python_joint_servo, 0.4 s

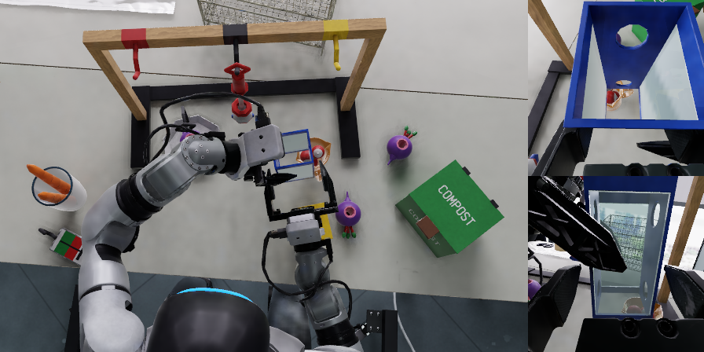R joints 1 -17 22 -23 1 -7 -12, 298 -74 136, 94 26 22, 23 -96 12, 79. L joints -69 31 -32 -7 -39 61 -34, 315 -59 150, 23 -80 -55, -97 -25 -4, 54. Camera 86 -43 927, 24 2 -97, 10 -100 0
right.servo_j([0.012, -0.298, 0.392, -0.404, 0.014, -0.124, -0.217])
right.gripper.move(0.079)
left.servo_j([-1.197, 0.545, -0.552, -0.117, -0.680, 1.064, -0.586])
left.gripper.move(0.054)

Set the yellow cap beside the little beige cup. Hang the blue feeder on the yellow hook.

right.servo_j([-0.053, -0.283, 0.378, -0.364, 0.042, -0.086, -0.205])
right.gripper.move(0.080)
left.gripper.move(0.014)
